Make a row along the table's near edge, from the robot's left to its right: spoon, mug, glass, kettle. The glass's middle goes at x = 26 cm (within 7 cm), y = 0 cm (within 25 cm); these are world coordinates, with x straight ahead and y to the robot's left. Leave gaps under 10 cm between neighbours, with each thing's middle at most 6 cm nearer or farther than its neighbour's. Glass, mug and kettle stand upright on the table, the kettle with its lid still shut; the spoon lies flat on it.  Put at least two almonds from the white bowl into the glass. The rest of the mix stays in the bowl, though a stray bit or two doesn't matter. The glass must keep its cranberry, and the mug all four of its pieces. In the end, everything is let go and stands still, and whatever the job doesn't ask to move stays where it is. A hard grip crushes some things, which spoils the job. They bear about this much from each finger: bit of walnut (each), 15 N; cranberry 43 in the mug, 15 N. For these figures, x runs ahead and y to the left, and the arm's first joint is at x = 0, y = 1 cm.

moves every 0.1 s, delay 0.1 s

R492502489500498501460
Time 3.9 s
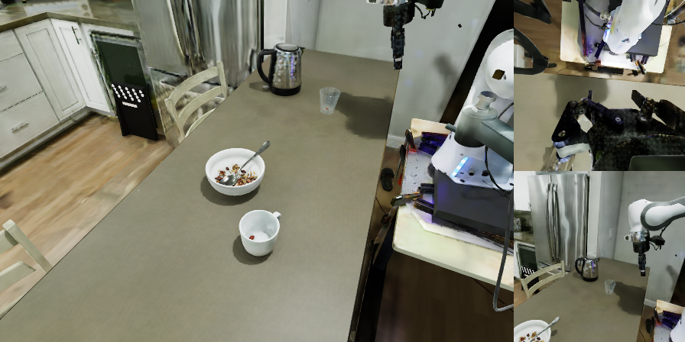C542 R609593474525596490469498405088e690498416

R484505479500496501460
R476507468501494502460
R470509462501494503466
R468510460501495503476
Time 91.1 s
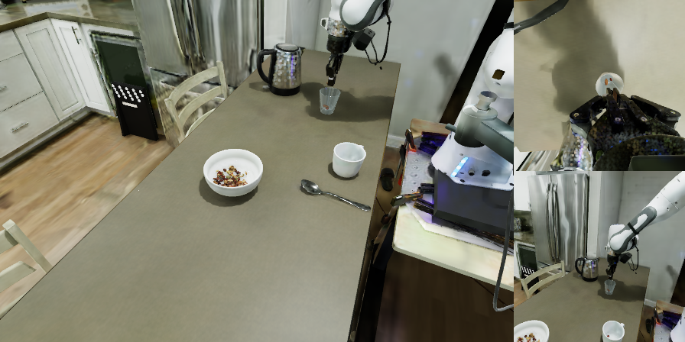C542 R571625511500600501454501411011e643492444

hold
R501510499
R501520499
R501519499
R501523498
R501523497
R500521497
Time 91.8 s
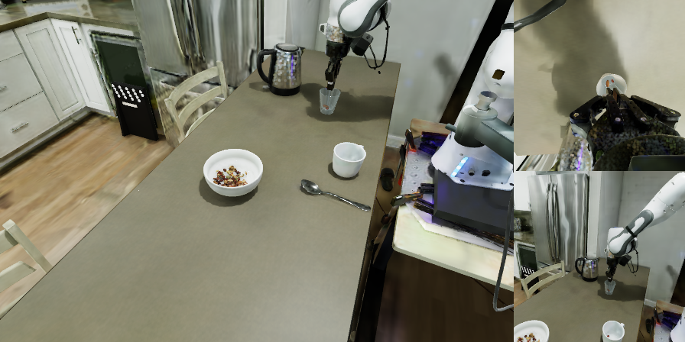C542 R571630512501600501455501411011e640494446

R500517496
R500515496
R500512496
R500511496
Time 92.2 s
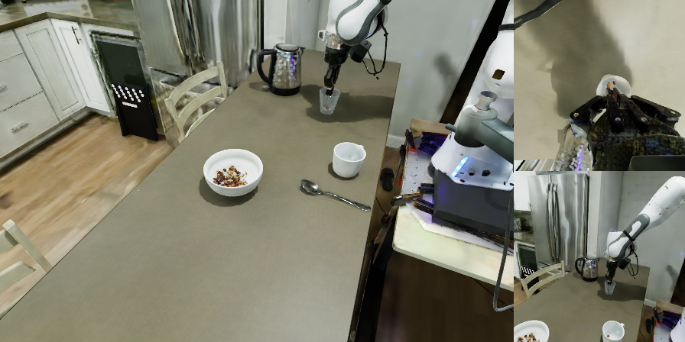C542 R571635512502600501455502411011e636495448

R501511496
R501511496
R501511495
R501508495499501502514
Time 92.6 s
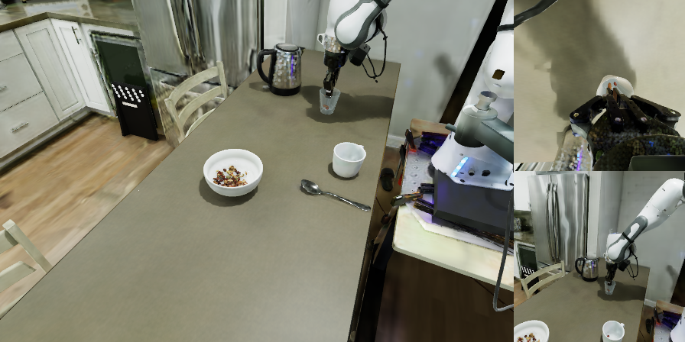C542 R571638512502600501455502411011e635496449

R501505495499501502510
R501502496499501502510
R501501496
R501501496
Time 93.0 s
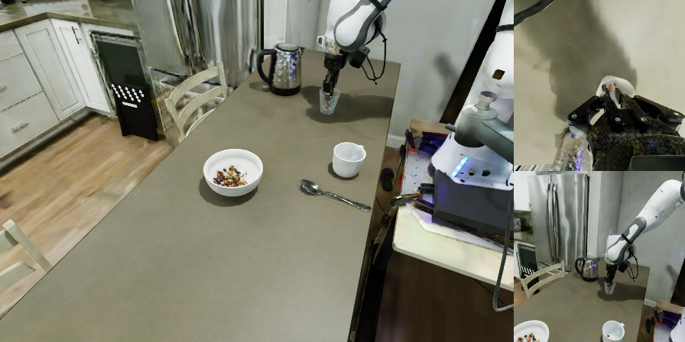C542 R571639512501600501455501411020e634496450

R502501496
R502500497
R501499498
R501498499
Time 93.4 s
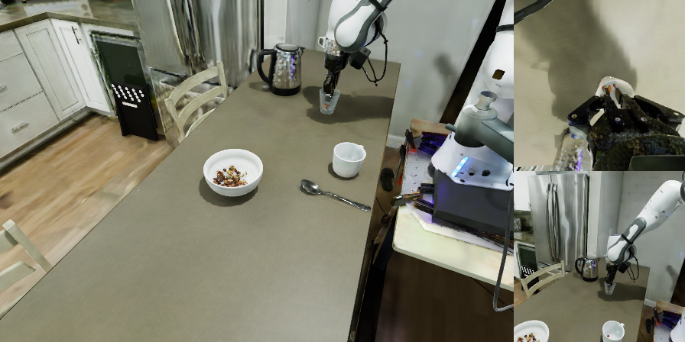C542 R571640511500600500454500411020e634496450

R500497499
R500497499
R500497499
R501498499
hold
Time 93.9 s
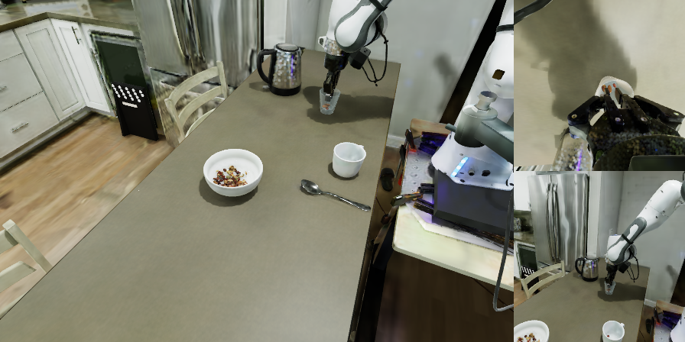C542 R571640511500600500454500411020e634496450

hold
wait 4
R500487501
R500474501
R500463500500500499540
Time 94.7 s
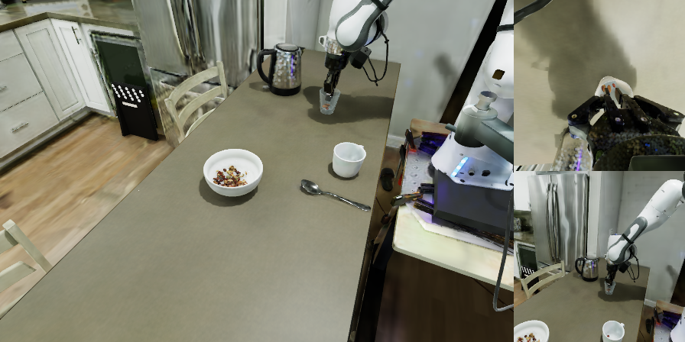C542 R571639511499600500454500411020e635495449

R502455500500500498540
R503465501500500498540
R504477502500500497540
R505490503500501497540
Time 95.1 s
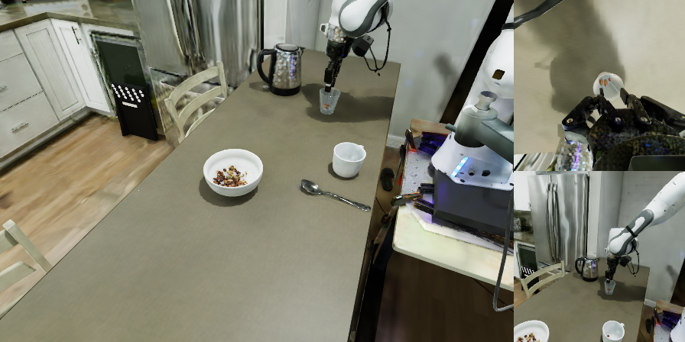C542 R570629510497600500455499411043e641493445

R506498503500501496534
R505501504501501496525
R505501504501501496515
R503501503500501497506
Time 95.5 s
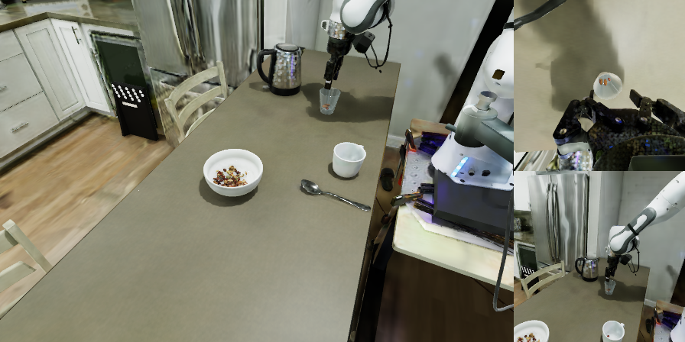C542 R570627510498600500456499410085e643492444

R501501503
R499500503
R498500503
R497501502
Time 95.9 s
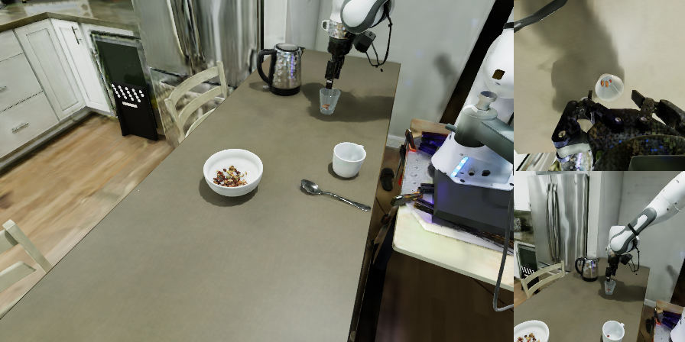C542 R572627510500600500455500411088e643492444

R498502500
R498502500
R499502499
hold
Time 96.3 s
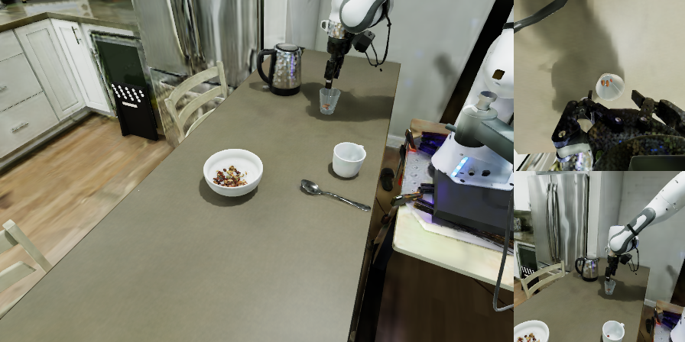C542 R571627511500600500455500411088e643493445

hold
hold
hold
hold
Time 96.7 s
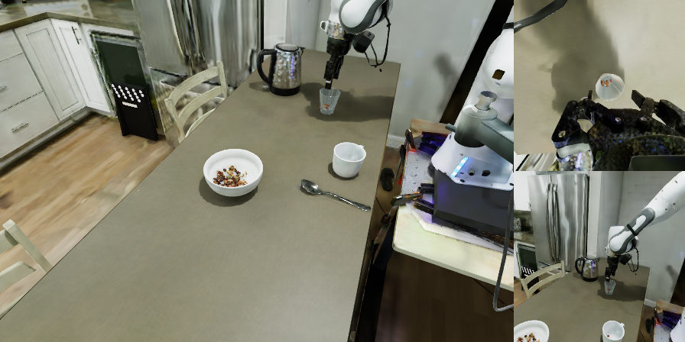C542 R571627511500600500455500411088e642493445

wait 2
R500508500
R500517500
R500524500
R499527500
R498526500
R498520499
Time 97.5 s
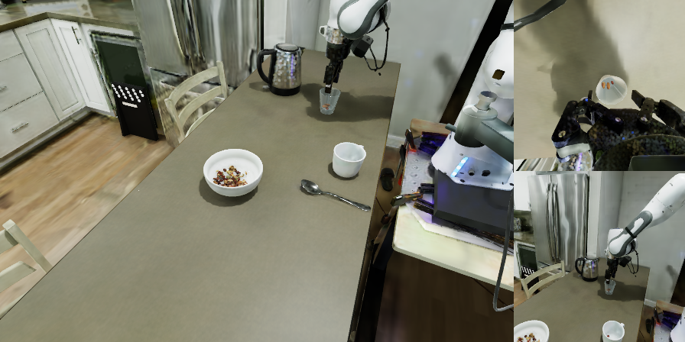C542 R572632511502600500455501411088e639494447

R498516499
R498513498
R497513498
R498513498
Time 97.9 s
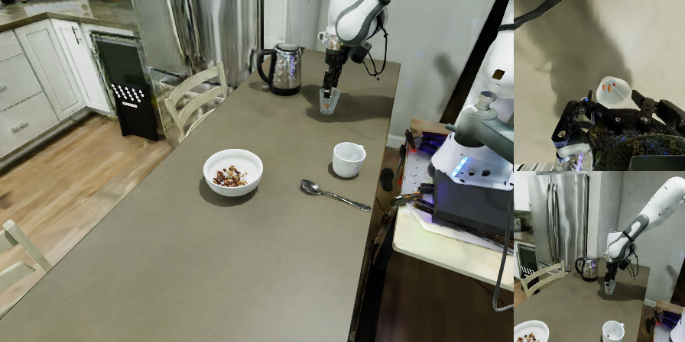C542 R572636511503600500455501411088e636495449

R498514498
R498512498
R498509498
R498507497
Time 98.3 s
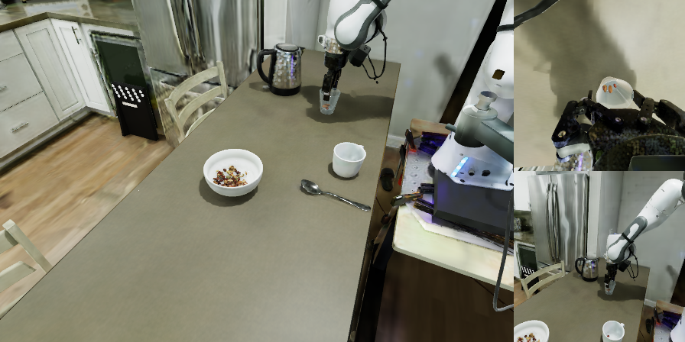C542 R572639511503600500454501411088e634496450

R498504498500499503460
R498503498500499503460
R498503498500499503460
R499501497500499503460
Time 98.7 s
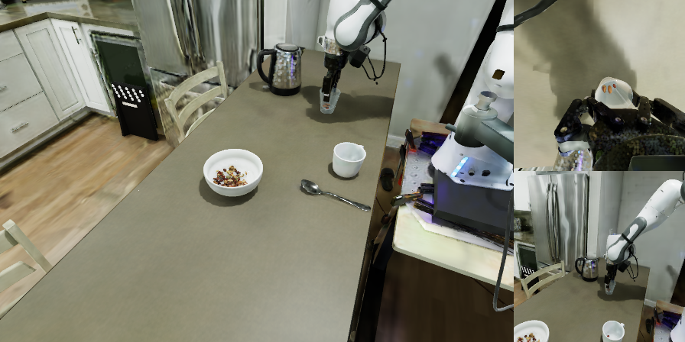C542 R572639511503600500454501411077e634496450

R499501497500499503460
R499500497500499503460
R499500497
R499500497
R499500497
R499500497
R499500497
